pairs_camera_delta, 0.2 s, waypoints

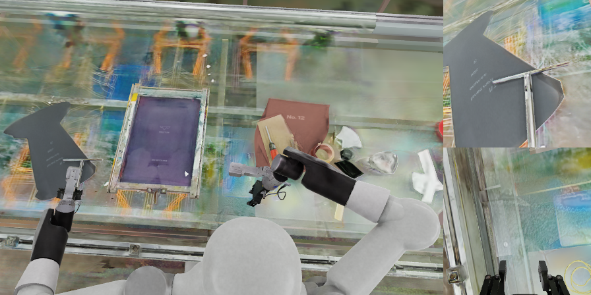R 112 186 1098, -35 49 80, 22 -79 58, 42. L -630 177 1224, -35 -27 89, 90 17 41, 31. Camera 1254, 1 -43 -90

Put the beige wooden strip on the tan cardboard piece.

R: position x=+0 y=+0 z=+0 grip=+1 | L: position x=+1 y=-6 z=-13 rotation rx=-0.1 ry=+0.2 rz=+0.0 grip=+1
